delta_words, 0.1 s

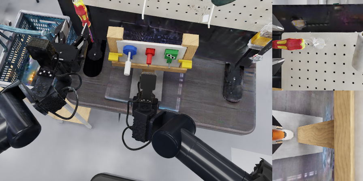R 35 768 248, 8 76 64, 99 0 -11, 20. L -163 520 365, 20 6 98, 98 -3 -20, 51. Camera 857, 0 94 33, 100 0 0

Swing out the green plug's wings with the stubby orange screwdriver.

R left 1 up 25 near 19 tipaway 1 close 13 L right 0 close 1
